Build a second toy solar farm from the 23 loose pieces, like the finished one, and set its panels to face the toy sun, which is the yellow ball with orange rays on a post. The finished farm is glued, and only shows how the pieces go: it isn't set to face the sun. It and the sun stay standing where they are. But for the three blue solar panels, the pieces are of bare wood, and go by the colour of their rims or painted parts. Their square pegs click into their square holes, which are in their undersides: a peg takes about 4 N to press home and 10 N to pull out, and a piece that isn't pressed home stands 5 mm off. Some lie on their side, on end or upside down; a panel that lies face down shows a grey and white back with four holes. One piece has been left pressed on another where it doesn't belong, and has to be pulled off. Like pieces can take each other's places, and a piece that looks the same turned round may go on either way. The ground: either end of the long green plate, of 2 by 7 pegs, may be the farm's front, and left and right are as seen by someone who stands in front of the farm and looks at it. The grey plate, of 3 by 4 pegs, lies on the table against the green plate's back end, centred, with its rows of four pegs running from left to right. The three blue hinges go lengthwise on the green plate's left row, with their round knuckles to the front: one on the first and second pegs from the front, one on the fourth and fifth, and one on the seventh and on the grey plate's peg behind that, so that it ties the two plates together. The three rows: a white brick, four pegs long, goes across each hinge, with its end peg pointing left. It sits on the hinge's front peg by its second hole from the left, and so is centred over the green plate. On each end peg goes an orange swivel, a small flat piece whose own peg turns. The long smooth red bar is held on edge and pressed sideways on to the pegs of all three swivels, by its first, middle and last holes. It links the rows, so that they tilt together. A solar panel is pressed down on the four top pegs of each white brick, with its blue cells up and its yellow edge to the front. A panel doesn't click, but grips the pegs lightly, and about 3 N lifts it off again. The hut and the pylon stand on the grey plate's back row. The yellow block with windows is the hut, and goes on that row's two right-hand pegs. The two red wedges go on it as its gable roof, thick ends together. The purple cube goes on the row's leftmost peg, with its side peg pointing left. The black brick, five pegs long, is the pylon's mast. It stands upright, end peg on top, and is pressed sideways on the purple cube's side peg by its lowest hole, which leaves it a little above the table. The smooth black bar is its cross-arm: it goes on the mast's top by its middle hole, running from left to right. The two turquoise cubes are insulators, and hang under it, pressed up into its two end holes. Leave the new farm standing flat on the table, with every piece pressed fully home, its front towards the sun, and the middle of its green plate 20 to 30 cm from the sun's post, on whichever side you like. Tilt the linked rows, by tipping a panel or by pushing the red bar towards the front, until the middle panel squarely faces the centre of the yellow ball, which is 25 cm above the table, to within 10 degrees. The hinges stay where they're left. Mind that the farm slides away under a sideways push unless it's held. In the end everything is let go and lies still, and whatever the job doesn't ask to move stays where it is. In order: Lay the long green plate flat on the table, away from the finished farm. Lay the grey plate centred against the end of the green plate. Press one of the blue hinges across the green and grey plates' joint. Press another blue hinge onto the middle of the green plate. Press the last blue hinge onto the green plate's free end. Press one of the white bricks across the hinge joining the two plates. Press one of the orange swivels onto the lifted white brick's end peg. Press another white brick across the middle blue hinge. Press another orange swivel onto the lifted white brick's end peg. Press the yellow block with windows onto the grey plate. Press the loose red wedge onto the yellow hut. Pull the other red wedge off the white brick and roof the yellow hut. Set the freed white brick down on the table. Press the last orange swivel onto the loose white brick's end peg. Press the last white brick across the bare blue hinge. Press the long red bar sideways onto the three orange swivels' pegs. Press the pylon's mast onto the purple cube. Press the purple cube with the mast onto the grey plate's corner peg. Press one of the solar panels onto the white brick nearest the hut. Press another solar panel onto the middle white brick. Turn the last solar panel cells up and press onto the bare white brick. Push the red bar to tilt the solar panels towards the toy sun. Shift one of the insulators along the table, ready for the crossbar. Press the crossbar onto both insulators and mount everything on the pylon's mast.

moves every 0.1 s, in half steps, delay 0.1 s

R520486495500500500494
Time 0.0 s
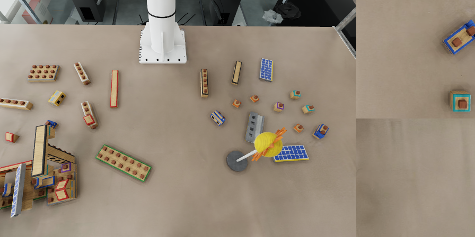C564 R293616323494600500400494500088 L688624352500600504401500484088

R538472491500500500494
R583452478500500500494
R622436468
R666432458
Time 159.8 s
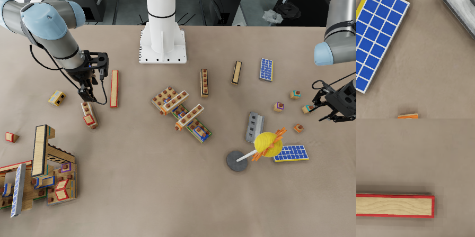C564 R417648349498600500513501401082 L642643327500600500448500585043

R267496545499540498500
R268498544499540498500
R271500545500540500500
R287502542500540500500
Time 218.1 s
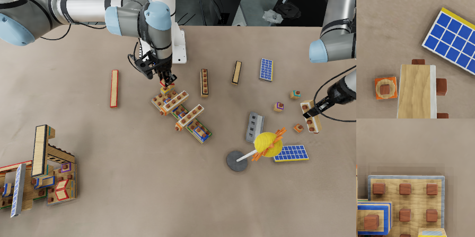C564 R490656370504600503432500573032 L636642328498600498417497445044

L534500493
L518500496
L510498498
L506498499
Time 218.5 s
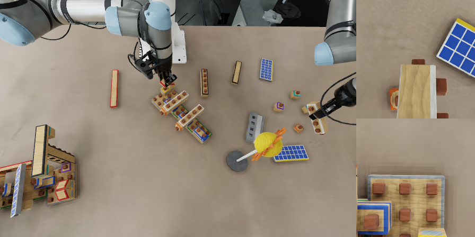C564 R490656370504600503432500573032 L641643327499600500417499445044

L504498498
hold
hold
hold
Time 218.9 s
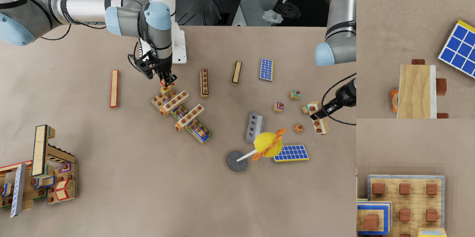C564 R490656370504600503432500573032 L642643327499600500417499445044

hold
R497514499
R495526498500502500490
R495536498
R496542500
R498534501
R498524501
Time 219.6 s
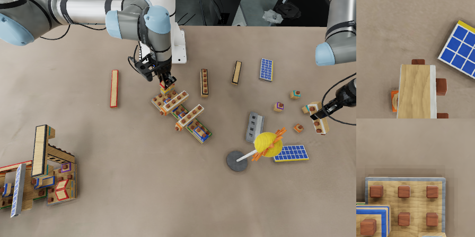C564 R489659370504600503432500573032 L642642327499600500417499445044

R498516501
R499510503
R499506503
R499504503
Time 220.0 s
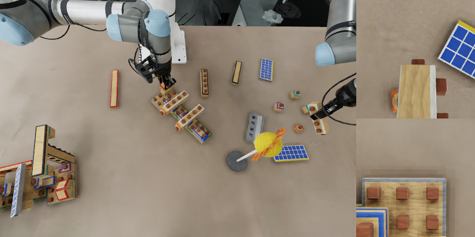C564 R489661370504600503432500573032 L642642327499600500417499445044

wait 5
R502500499
R503502501
R505502502
R505502502
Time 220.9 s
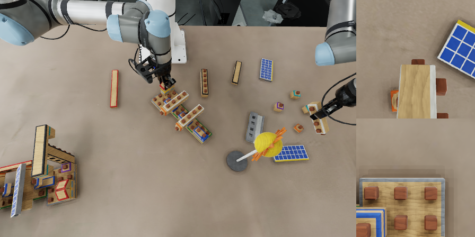C564 R489662370504600503432500574032 L642642327499600500417499445044

R505500502
R505500502
R504500500
R503502501
R503504501
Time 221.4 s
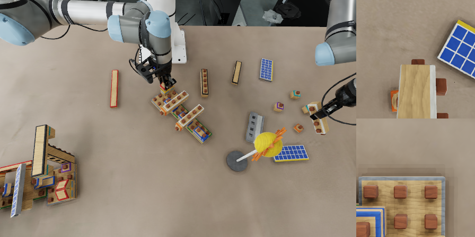C564 R490662370504600503432500574032 L642642327499600500417499445044

R502504499
R500504500
R499504498
R499504498
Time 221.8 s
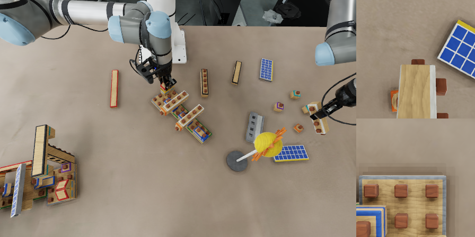C564 R490662370504600503432500574032 L642642327499600500417499445044

R497504499
R498506501
R498506501
R498508501
R498506501
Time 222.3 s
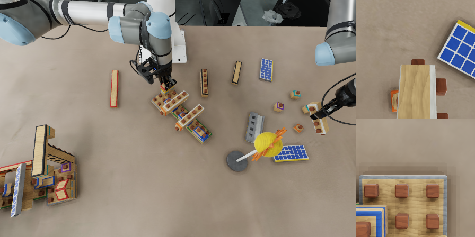C564 R490663370504600503432500573032 L642642327499600500417499445044

R498506501
R498504501
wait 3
R497502499
R500504500
R500508500
R498508501
R498508501
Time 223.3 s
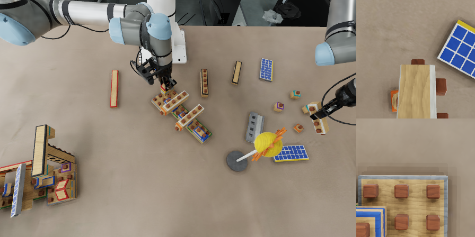C564 R490664370504600503432500573032 L642642327499600500417499445044

R498508501
R498508501
R498508501
R496506500
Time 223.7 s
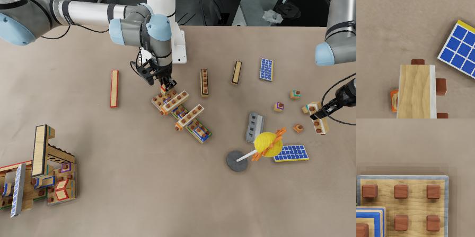C564 R490665370504600503432500573032 L642642327499600500417499445044

R496506500
R496506500
R500500500
hold
R500498500
R498496501
R498494501
R498492501
R498492501
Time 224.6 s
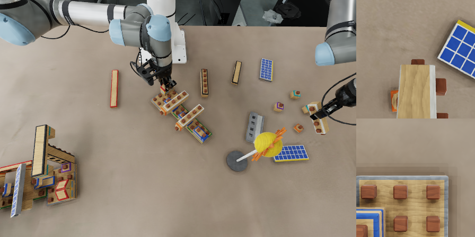C564 R490665370504600503432500574032 L642642327499600500417499445044

R500492500
R500492500
R500494500
R500494500
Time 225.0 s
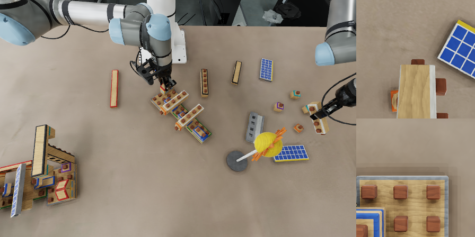C564 R490664370504600503432500574032 L642642327499600500417499445044

R499494498
hold
hold
hold
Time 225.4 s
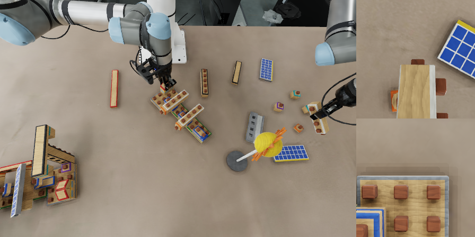C564 R490664371504600503432500574032 L642642327499600500417499445044

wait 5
R501508502 L478500500498500501490
R501512502 L455498499495502504490
R501512502 L409500504489504510490
R501512502 L368502507485506514490
R501508502500500500514 L328506516477510522490
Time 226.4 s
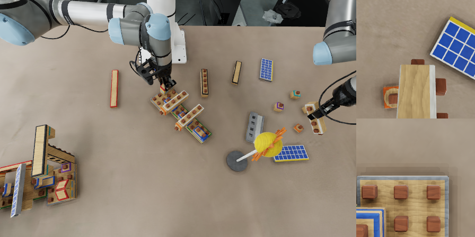C564 R490664370504600503432500573032 L637642327498600498416497445044

R501506502500500500512 L299508520472512529490
R501504502500500500511 L279510524467514533490
R499502503500500500511 L267510527463516538490
R499478503500500500511 L261506523461516539490
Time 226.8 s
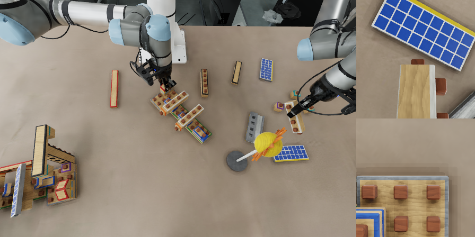C564 R490665370504600503432500573038 L615644328488598487415483450044

R496456502 L259502520460516541490
R498412486 L256494510460516541490
R497376470 L257488501460516541490
R502342439 L254480491460518541490
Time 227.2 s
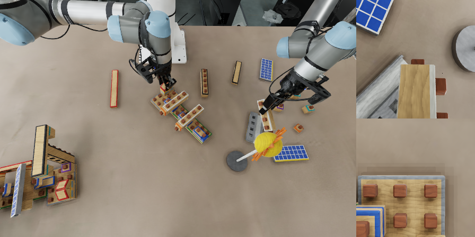C564 R489661370504600503432500574043 L587644330471592473416462460044

R503320414 L257476483460516541490
R507308390 L260472475462516540490
R509302374 L261468468463516538490
R512302362503494492500 L266464465466514536490
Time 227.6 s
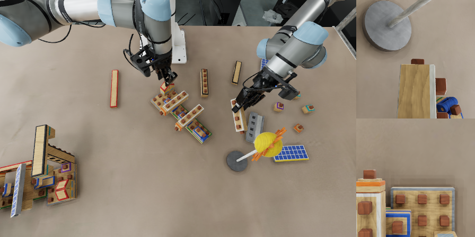C564 R490641361504600503432500574043 L558642328454580461422443474044

R514304354504490485500 L269464462467514533490
R519308345506478471500 L286466465472512529490
R520314338509468458500 L303468468474510525490
R526324331507448439500 L331474476479508521490
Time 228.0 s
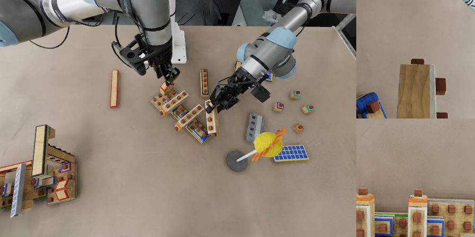C564 R492618344509599505429503571043 L532638323442567454430430487044

R530330326503432423500 L354480481484506517490
R531360337494414414500 L387486490488506512490
R531388352485402408500 L412490493491504509490
R525438384475402415500 L441494497494502507490
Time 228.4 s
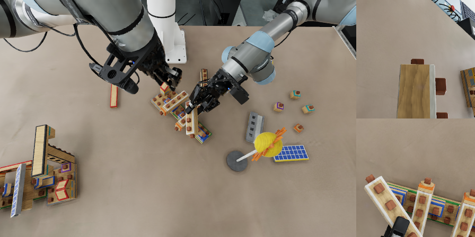C564 R496599323535593513418524552043 L514635320436559451435424495044

R518482412469406422500 L464496499
R512546450472424440500 L479498501
R511598477477442456500 L487500502
R511632504484462472500 L493500503
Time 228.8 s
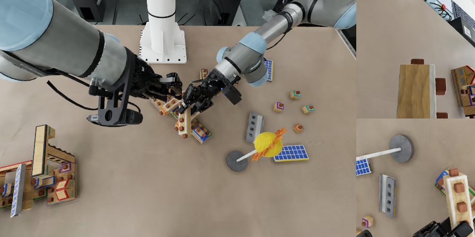C564 R500596311557579522418555515043 L509635320434557450436423496044

R510654522490478485500 L495500503
R509642529496488491500 L496500502
R504626527498494496500
R503604525
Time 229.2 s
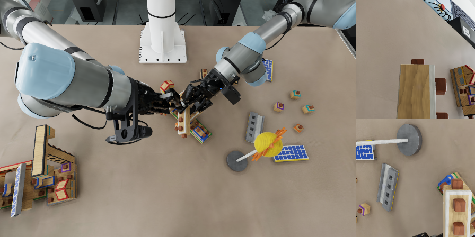C564 R501612313561575525422563502043 L508635320434556450437423496044

R502590523
R501564517
R501542511
R501524506
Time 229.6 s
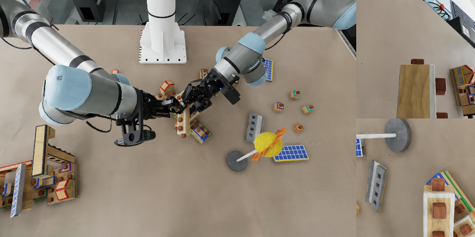C564 R501623315562575525423563501043 L508635320434556450437423496044

R500512504
R501506502
hold
hold
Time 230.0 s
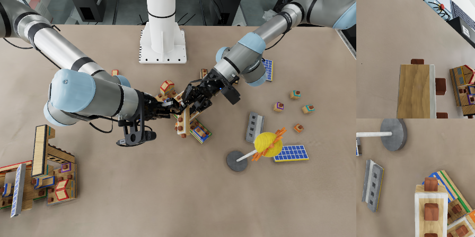C564 R501626316561575526423563501043 L508635320434556450437423496044

R499496498
R499496498
R499496498
R499496498
R499494498
R499494498
R499496498
hold
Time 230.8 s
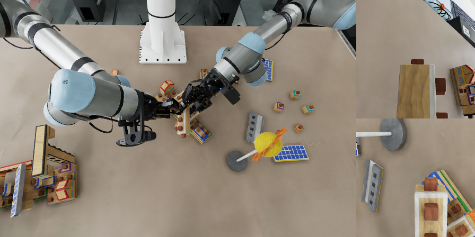C564 R501626316561575526422563502043 L508635320434556450437423496044

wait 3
R510512489
R520524477
R529536473
R539542475499500503500
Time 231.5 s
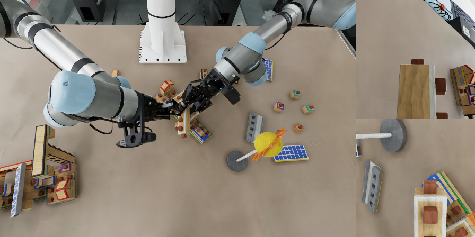C564 R502627315561575526422563502043 L508635320434556450437423496044

R542546486
R545550501
R541544507
R536540511
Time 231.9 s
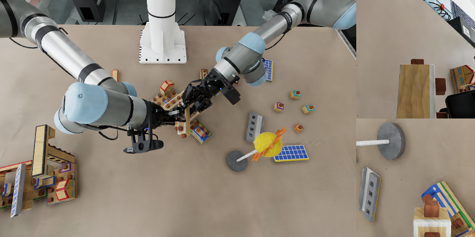C564 R506632312561575525422562501043 L508635320434556450437423496044

R527528509
R518518509
R512510507
R507506506
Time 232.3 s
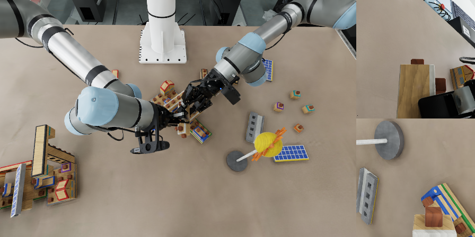C564 R509635313561576525422562501043 L508635320434556450437423496044

R506504504
R504502505
R504502505500500500460
R504502503500500500460
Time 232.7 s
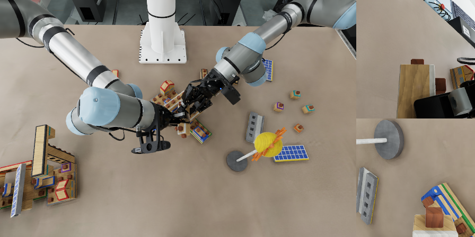C564 R510636313561576525422562501043 L508635320434556450437423496044

R503500501500500500460
hold
R500500500500500500466
R500500500500500500468
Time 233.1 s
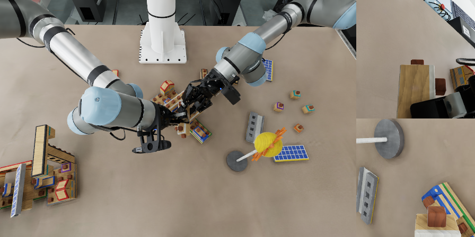C564 R510636313561576525422562501032 L508635320434556450437423496044

R500500500500500500468
R500500500500500500468 L498500501500502500514
L500500500500502500511
L498500501500502500511
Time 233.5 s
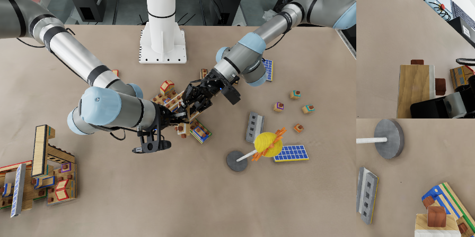C564 R510636313561576525422562501032 L508635320434556450437423496044

L498500501500502500511
L514488511500500500508
L531476523
L550462536500500500495
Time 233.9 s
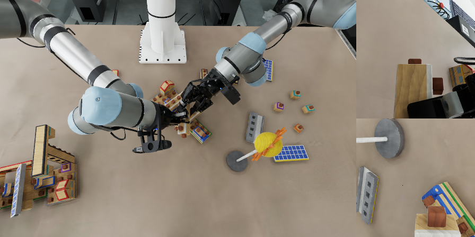C564 R510636314561576525422562501032 L508634321434556450437423497054

L562450546500498500495
R480508490501502502490 L581460544507494492495
R465516481503506505490 L596474538515490486490
R428534466507516514490 L634496534524486480500
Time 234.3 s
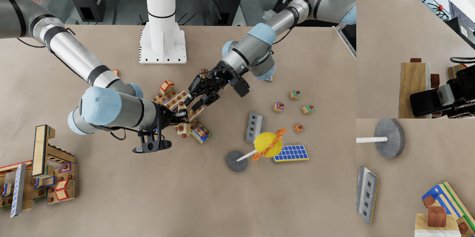C564 R510636314560576525422562501032 L515629325434557450436423496050

R395552448509524523490 L665514530530482475500
R364566434513534532490 L695530529535480472500
R340576421514542538490 L717540527536478469505
R324584413517550545490 L729546526538478469506
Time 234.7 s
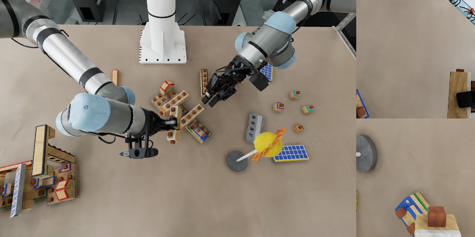C564 R499642308556579523417555510032 L533630329444568453430431484044

R314586412519554549490 L736550525538478469505
R308590410520558552490 L738554524538478469505
R308592410521560554490 L739556523539478470500
R318590416521558554490 L739556523539478470500
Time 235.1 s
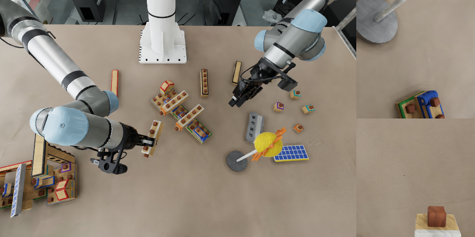C564 R478652298544588518413537532032 L561636331457582461424444467050

R330586422520556552490 L739558523539478470500
R350584432519552549490 L741562522538478469500
R370578442517550545490 L743564522538478469500
R404572457513540536490 L739564519538478469500
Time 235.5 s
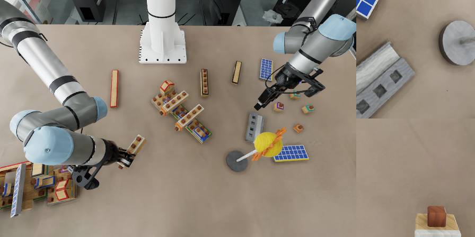C564 R458663289528594518417515555032 L589643334471591471421460453050

R437566470509530529490 L737566518538478469500
R460558481507520519490 L721562517535478472500
R480550490503512512490 L705560515534480473500
R489536496503506505490 L674554512530482475500
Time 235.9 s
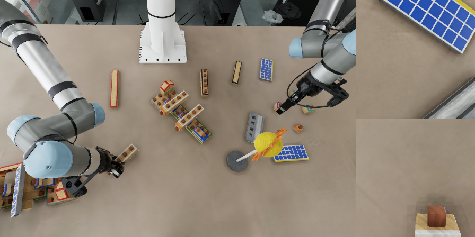C564 R449671284519596519425502566032 L616651335485598484422479442050

R498524501 L648550509529484477500
R500514500 L613542504524486480500
R501506502 L584534500521488483500
R503504501500500500514 L554524501515492489500
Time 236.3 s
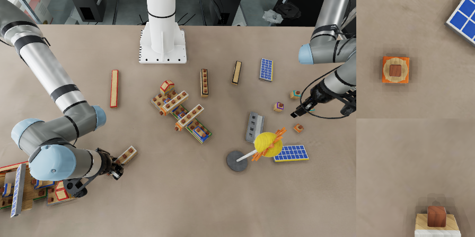C564 R448674284517597519426500567032 L635657336496600495424494435050

R503502501500500500511 L533514500510494493500
R501500502500500500511 L518508500505496496500
R501500502500500500511 L509504500
R496480497500500500511 L505502502
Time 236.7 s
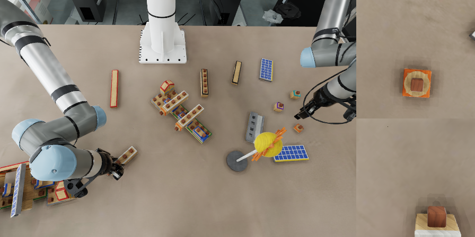C564 R448675284517597519426500567038 L640659336499600500426499433050

R492458493 L504502500
R489438485500500500507
R482422476500500500507
R487418460500500500507
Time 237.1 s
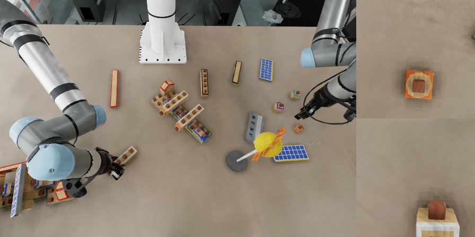C564 R448671283517597519426500567043 L640659336500600500426500432050

R492416446500500500507
R501422455
R512426470
R512452506
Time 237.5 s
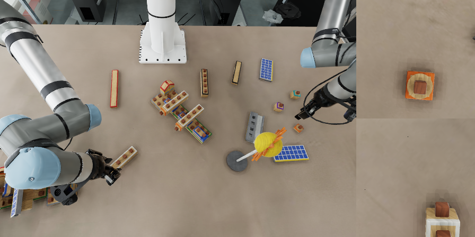C564 R447662279517597520426500567050 L641659336500600500427500432050

R510474535
R506492546
R499510549
R500512538
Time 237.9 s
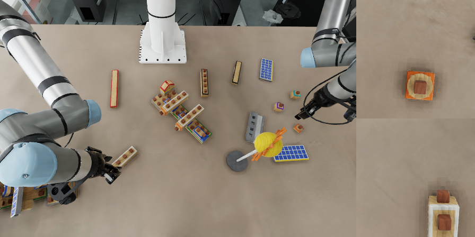C564 R449658281517597519426500567050 L641659336500600500427500432050

R499510525
R498506514
R497502508
R497500504
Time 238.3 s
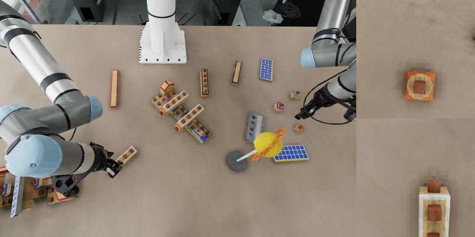C564 R449659284517597519426500567050 L640659336500600500427500432050

hold
hold
hold
hold
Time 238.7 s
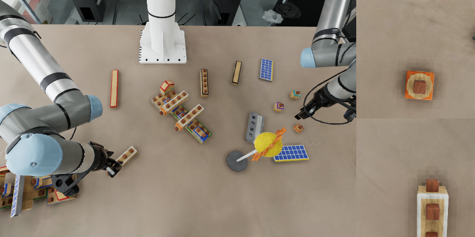C564 R449659285517597519426500567050 L640659336500600500427500432050

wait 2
R499492480 L508510489500502500500
R498486463 L518520478500504500500
R496488444 L537536460500510500500
R494492432 L551548445500512500500
R491514453 L551558445500514500500
R489536477 L547566451500514500500
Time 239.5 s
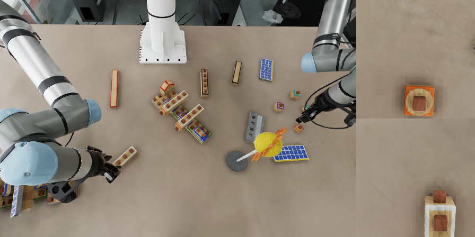C564 R448659280517597520426499567050 L644663332500600500424500435050

R491550509 L534568464500510500500
R492558535 L522570476500506500500
R501568539 L512562488
R502574537 L506554493
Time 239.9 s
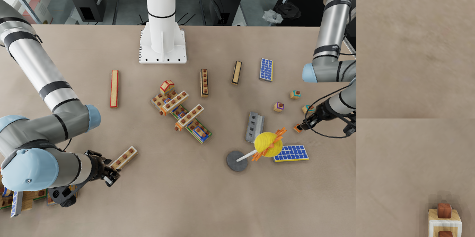C564 R447663279517597519426500567050 L648671328500600500421500438050

R508564527 L503538496
R507558519 L501524497
R506540513 L500512500
R505524506 L500506500
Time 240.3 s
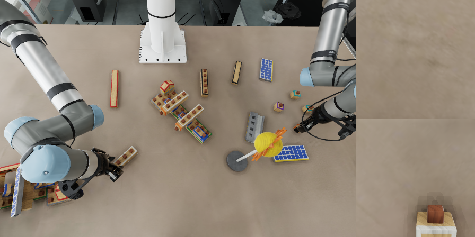C564 R447671283517597519426500567050 L649676327500600500421500438050

R506512504
R505506502
R504502500
R504500500
